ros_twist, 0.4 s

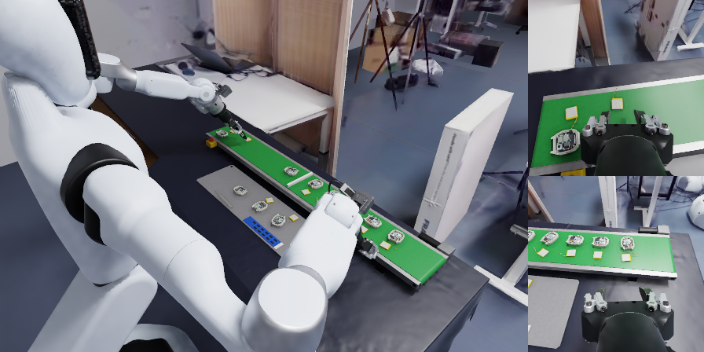R 537 -378 125, 61 5 -79, 8 -100 0, 65. L 711 386 91, 57 -9 -82, -15 -99 1, 47. Camera -115 -723 854, 53 62 -58, 76 -65 1

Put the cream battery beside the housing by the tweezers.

right_twist: {linear: {x: 0.000, y: 0.000, z: 0.000}, angular: {x: 0.00, y: 0.00, z: 0.00}}
right_gripper: {position: 0.066}
left_twist: {linear: {x: 0.002, y: 0.005, z: 0.000}, angular: {x: 0.00, y: 0.00, z: 0.00}}
left_gripper: {position: 0.046}
